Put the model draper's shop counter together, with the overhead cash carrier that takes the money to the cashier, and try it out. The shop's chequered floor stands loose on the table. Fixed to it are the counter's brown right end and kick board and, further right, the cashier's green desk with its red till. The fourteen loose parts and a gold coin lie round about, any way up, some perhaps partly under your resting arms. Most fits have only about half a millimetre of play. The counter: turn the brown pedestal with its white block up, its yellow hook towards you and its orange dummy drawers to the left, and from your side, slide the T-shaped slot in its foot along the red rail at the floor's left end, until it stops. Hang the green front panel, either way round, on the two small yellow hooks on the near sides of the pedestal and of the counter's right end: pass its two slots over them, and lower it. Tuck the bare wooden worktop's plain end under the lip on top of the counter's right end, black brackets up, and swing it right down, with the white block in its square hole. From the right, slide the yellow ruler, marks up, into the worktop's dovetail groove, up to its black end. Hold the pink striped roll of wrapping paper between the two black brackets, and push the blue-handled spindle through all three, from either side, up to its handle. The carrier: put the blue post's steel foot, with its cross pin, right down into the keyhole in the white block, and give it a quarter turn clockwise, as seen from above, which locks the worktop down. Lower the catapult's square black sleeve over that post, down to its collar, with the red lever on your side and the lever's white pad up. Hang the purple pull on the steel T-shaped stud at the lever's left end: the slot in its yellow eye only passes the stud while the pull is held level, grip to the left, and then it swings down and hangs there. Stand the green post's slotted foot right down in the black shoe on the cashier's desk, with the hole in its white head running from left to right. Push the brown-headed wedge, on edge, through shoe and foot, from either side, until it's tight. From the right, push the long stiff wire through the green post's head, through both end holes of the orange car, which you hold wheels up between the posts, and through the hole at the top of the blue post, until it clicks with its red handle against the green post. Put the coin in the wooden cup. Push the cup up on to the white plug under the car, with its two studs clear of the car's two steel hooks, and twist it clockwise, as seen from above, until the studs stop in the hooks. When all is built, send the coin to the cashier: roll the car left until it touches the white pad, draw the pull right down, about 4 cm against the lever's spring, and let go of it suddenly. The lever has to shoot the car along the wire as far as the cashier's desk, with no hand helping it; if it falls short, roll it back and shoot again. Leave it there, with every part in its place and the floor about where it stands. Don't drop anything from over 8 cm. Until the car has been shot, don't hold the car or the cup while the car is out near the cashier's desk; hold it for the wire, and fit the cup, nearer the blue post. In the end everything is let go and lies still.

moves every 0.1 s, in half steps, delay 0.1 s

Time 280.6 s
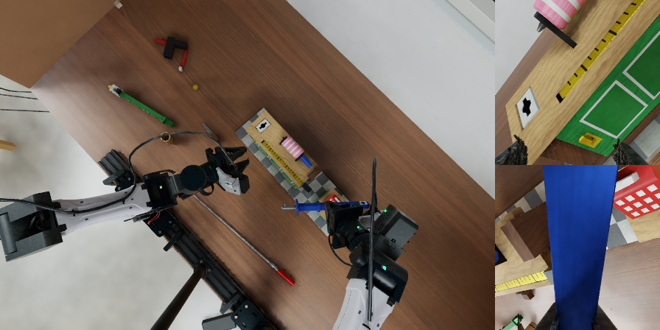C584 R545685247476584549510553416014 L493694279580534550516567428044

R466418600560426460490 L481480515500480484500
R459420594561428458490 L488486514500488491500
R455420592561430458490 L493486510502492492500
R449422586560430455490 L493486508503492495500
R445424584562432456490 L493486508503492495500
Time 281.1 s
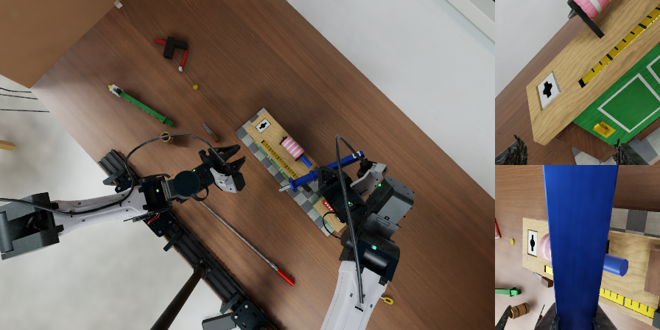C584 R539673268470569565556568453014 L491693280578529556527565429044

R442426578563434455490 L494488506503494495500
R438428573564434453490 L499492502
R433430569567436452490
R431432565569438453490
R427438559569440453490
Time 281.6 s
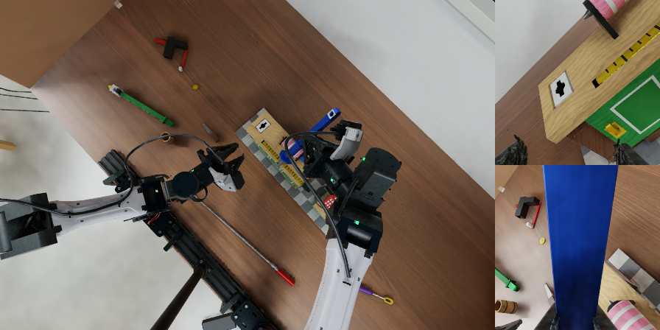C584 R528663286458552575582556507014 L490691281576526559531565431044

R426442553569442453490
R424448548571444452490
R422454544573446453490
R428498532561454463490
R433540523548460469490
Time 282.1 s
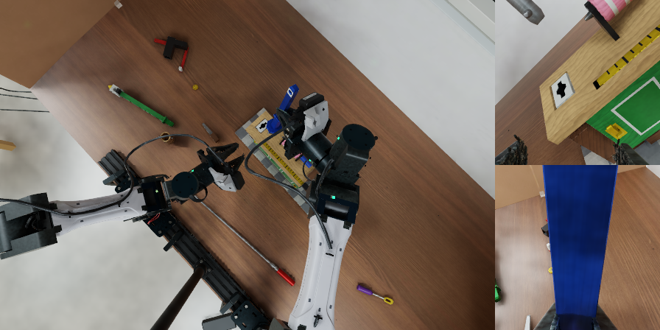C584 R513657299444533576583518553014 L490691281576526559531565431044

R459566505526474482490
R480582494507486492490
R497554489501494498490
R500520491
R502500492505496498490
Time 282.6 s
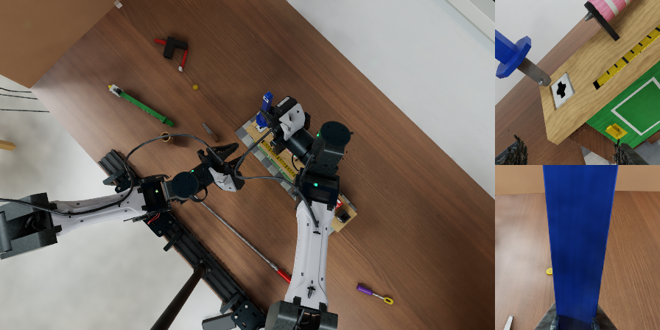C584 R506669302437528572576504565014 L490691281576526559531565431044

R502496492505496498490
R502496492
R504496493
R504498493
R505496496
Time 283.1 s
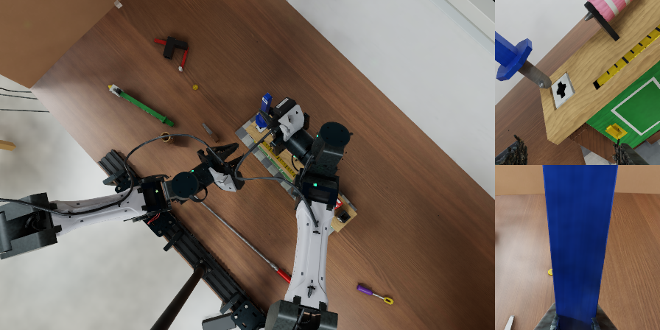C584 R506669302436528571575503566014 L490691281576526559531565431044

R505494496
R504492497
R504492497
R503490499
R501490498
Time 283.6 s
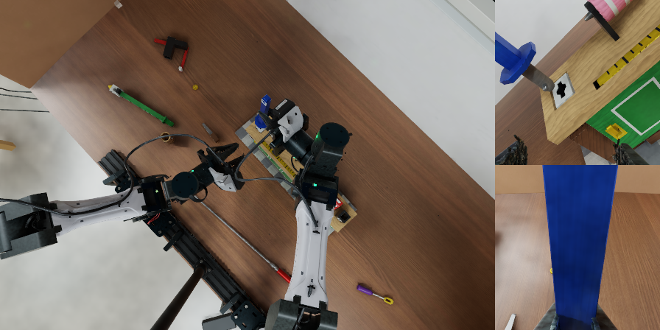C584 R506669301435528571574503567014 L490691281576526559531565431044

R501490498
R501492498
R501492498
R501492498
R501492498
R500492500
R500492500
R500492500
R500492500
R500492500
R500492500
R500494500
R500496500
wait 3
R512480495503506499490
R524464490507510499490
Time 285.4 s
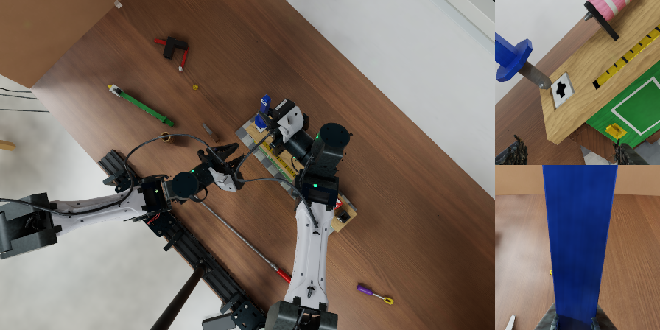C584 R506668301435527571574502567014 L490691281576526559531565431044

R523480494504510500490
R522508501497508501490
R515540506489506503490
R510554510487506502490
R510558510486506504490
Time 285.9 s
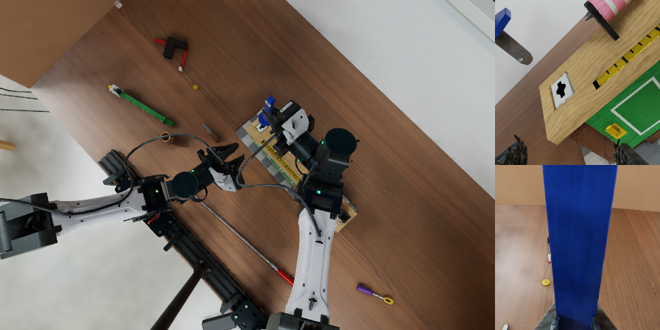C584 R508662300437524574576497565014 L490691281576526559531565431044

R509560512486506504490
R509562512485506503490
R505562512486502501490
R499564511487500502490
R499562511487500502490
R501564510487502502490
R501564510487502502490
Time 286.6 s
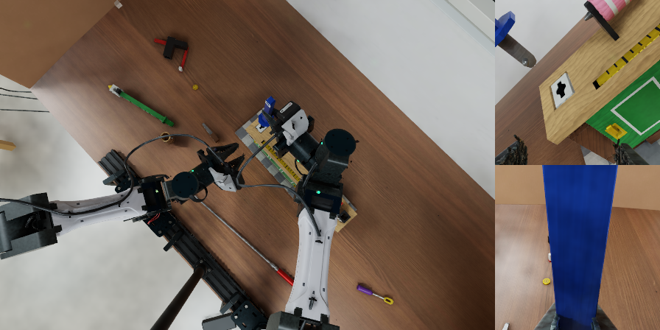C584 R508663300437523574576498565014 L490691281576526559531565431044

R501564510486502501490
R503560511487502502490
R503558511487502502490
R504554509487502502490
R503540506490502501490
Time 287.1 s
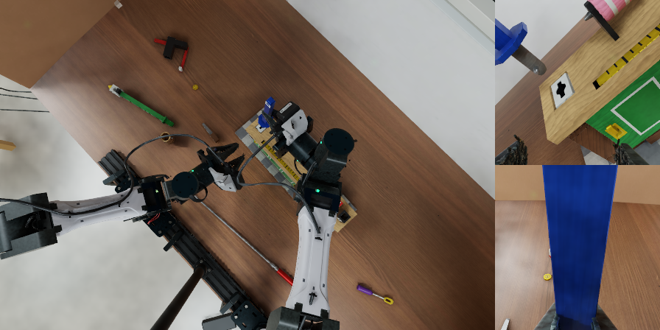C584 R508667300437525573576500565014 L490691281576526559531565431044

R503520504
R502504501
hold
hold
hold
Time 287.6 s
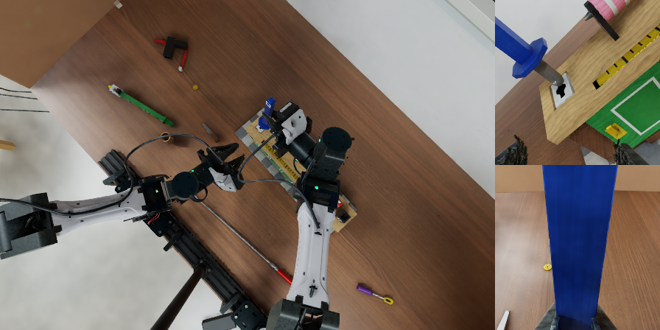C584 R508671301437527573576502565014 L490691281576526559531565431044

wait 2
R493498501
R487498502500496500490
R485500503
R485498503
R486494504
R485494503
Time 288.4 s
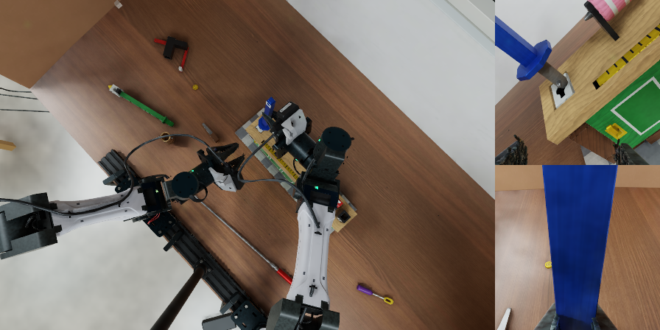C584 R508672300437528573576504564014 L490691281576526559531565431044

R485494503
R486494504
R486494504
R486492504
R489494503
R496494503
R503494504
R503494504
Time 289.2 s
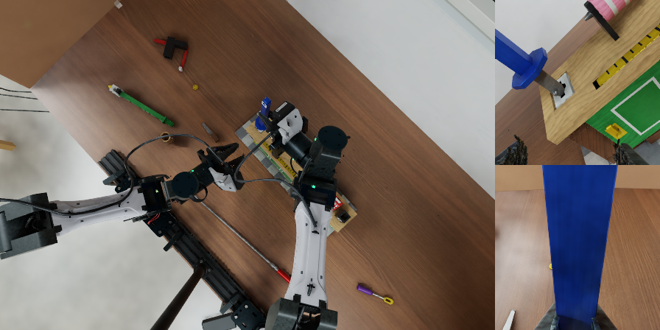C584 R506672301436528572575503566014 L490691281576526559531565431044

R502494501
R502494501
R502494501
R502494501
R502496501
hold
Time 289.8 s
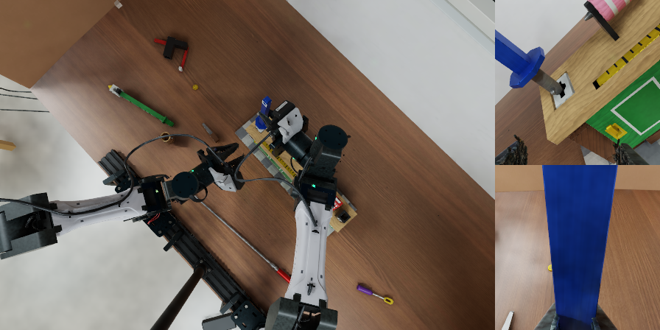C584 R506671301436528572575503566014 L490691281576526559531565431044

hold
R507498499
R513498498503502499490
R510498499
R510500499
R509504496
R509504496
R506504497
R506504497
R505504496
R503504495
R503504495
R503504495
R502504496
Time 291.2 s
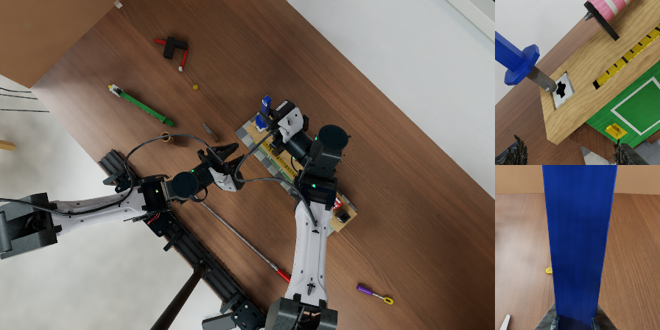C584 R506671301436527572575502566014 L490691281576526559531565431044

R502504496
hold
hold
R501496498
R500494500
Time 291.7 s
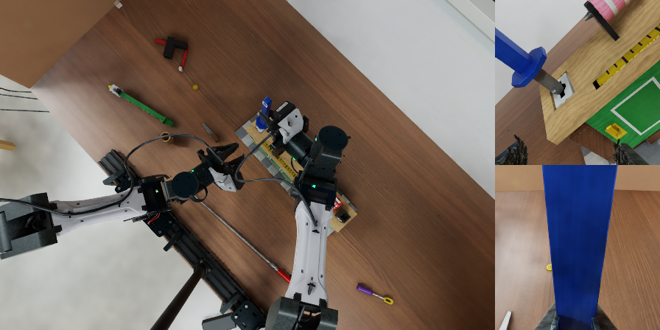C584 R507672301437527572576502565014 L490691281576526559531565431044

R500494500
R500494500
R500494500
R500494500
R500496500
R500494500
R500496500
R500494500
R500494500
R499504497498498499490
R498512495
R498518495497500501490
R498522495
R498522495
R499508497
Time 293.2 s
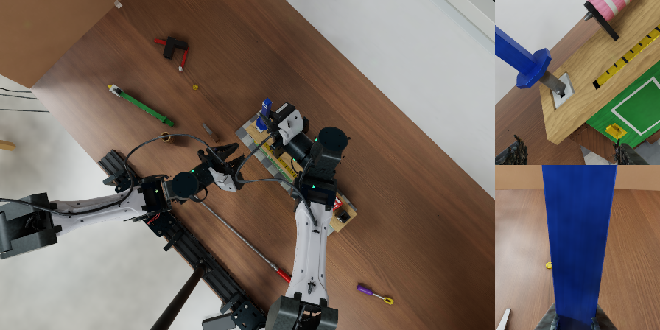C584 R507673301437527572575501566014 L490691281576526559531565431044

R499498502499500502490
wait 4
R500500500496500503509
R500504500495500504500
R500508500
R500514500495502504500
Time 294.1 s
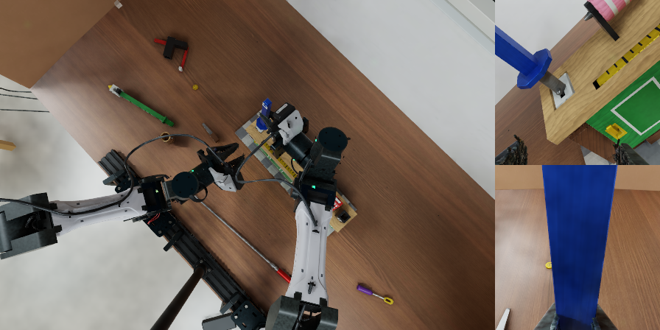C584 R507673301437527572576501566014 L490691281576526559531565431044

R500520500
R500528500
R498532499
R499540497495500502500
R499546497495500502500
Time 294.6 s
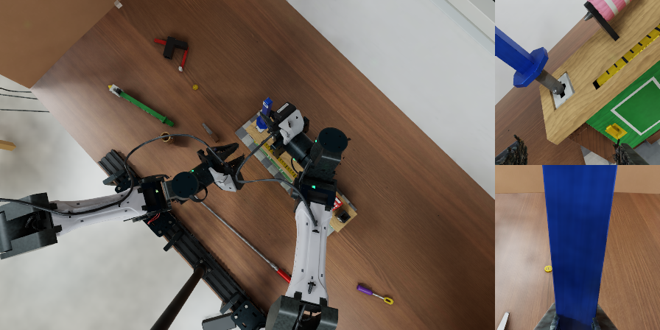C584 R507672301437526573576501565014 L490691281576526559531565431044

R499548497493500501500
R500552500491500500500
R500556500493500501500
R500558500493500501500
R500564500491500500500
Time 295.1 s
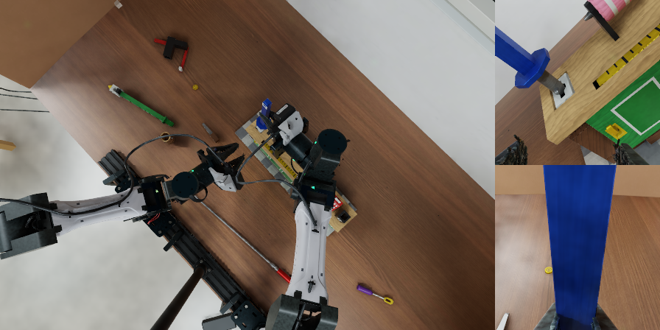C584 R506673301436524573575500566014 L490691281576526559531565431045

R502568501489502499500
R502564501491502500500
R502558501491502500500
R502552501491502500500
R502550501491502500500
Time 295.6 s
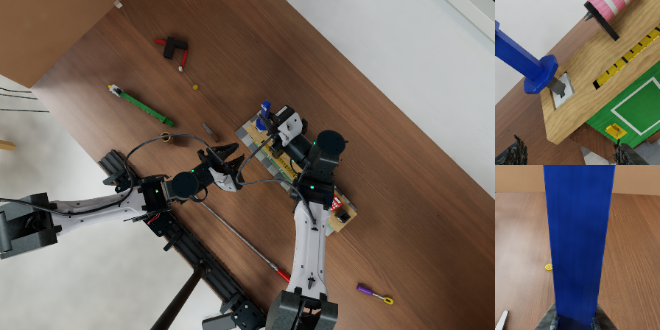C584 R506675301436524573575500566014 L490691281576526559531565431045

R502550501491502500500
R502550501491502500500
R502544501491502500500
R502530501494502499500
R500514500
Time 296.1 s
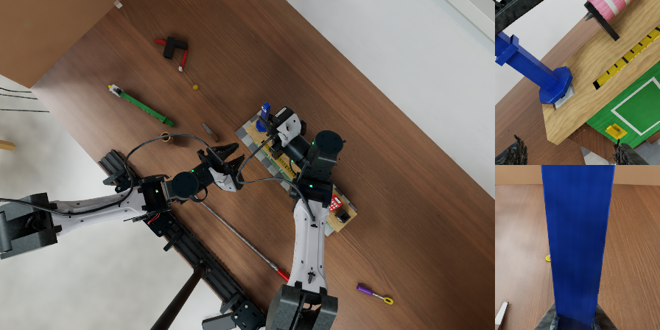C584 R506680301436527572575502566014 L490691281576526559531565431045

R500504500
hold
hold
R500502500500500500490 L491518504492498502500
R500500500 L484534509484496505500
L477552508477494508500
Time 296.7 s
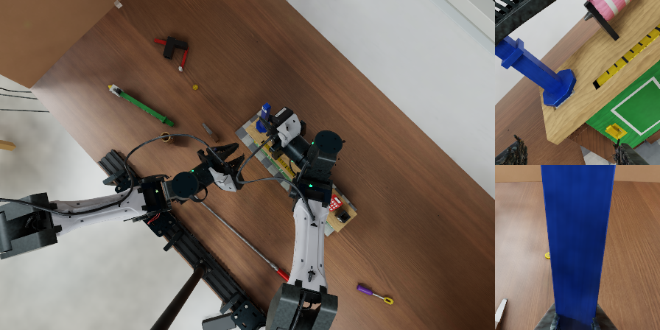C584 R507681301436527572575502566014 L490692281576527559531565430045

L474562506475494509500
L472566501475494509500
L469566499475494509500
L468556501475492505500
L467548503476490503500
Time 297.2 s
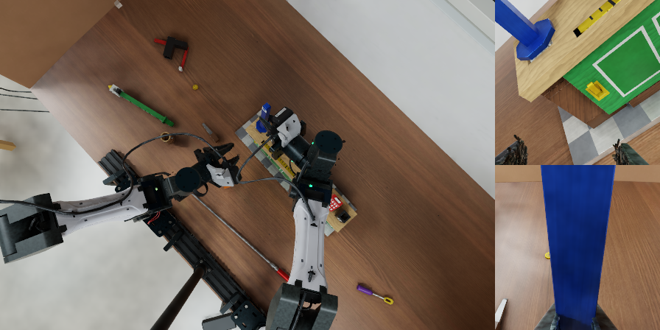C584 R507681301436527572575502566014 L485701283571539558531557424045

L466548504474488502500
L464546503474488502500
L464544503474486502500
L464544503472486501500
R491476504504518500490 L475524512475484496500
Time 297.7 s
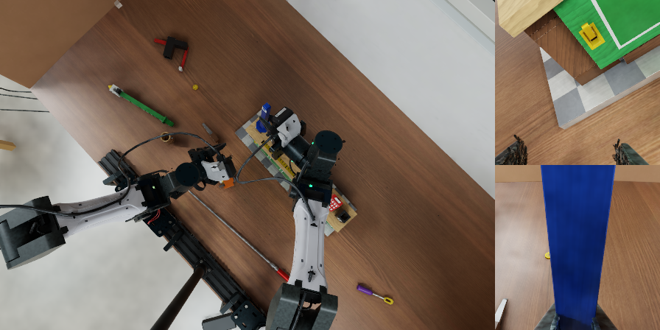C584 R507681301436527572575502566014 L480708284565549558535548420045

R484452509509538500490 L484506517478484490500
R493452508506554501490 L483504516478484490500
R498454508505562503490 L480506516478482490500
R505454507504564505490 L480504516478482490500
R506456506506564506490 L478506515480482491500
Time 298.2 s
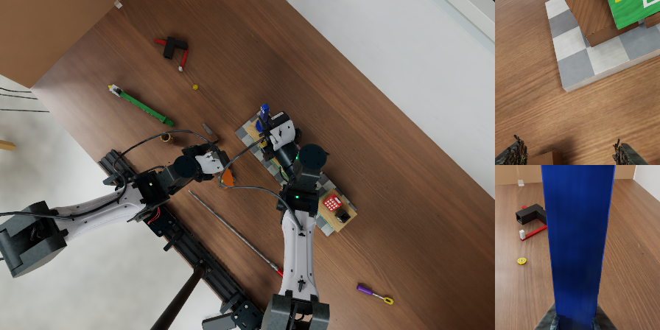C584 R506681301456527586589500546014 L474713287559556558544538418045

R507454504508564507490 L481496519481482490500
R509454500508564507490 L481490522482480488500
R508454498508564507490 L484480525485480485500
R510454494511564506490 L485474528486480483500
R509460500511564506490 L484470530488478484500
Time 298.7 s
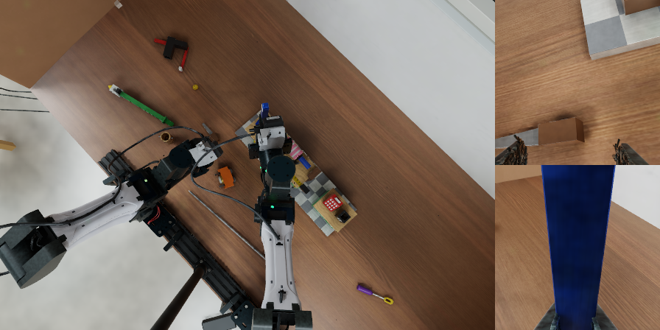C584 R507681301494528596600501507014 L468714291552562559557527422045

R507466508508564507490 L484468530488478484500
R506466506510564507490 L483462532491478484500
R504464505511562506490 L482458533493480483500
R504464502511562506490 L483454532495480484500
R503466499511562506490 L481452531497482485500
